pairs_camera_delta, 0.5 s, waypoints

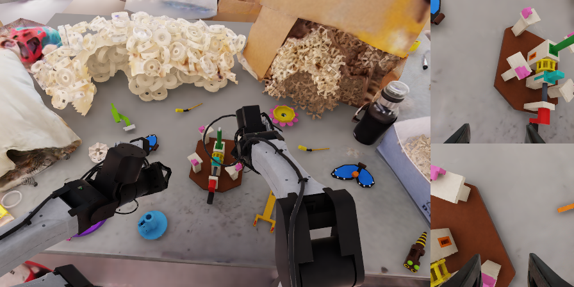R 108 41 786, 11 14 98, 81 56 -17, 37. L -143 78 701, 33 -13 94, 90 -26 -35, 42. Camera 761, 0 -61 -80

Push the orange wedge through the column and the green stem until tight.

R: position x=+96 y=+38 z=+5 rotation rx=-25.7 ry=-6.4 rz=+48.0 grip=+1 | L: position x=+0 y=+0 z=+0 rotation rx=-0.1 ry=+0.0 rz=+0.0 grip=+1
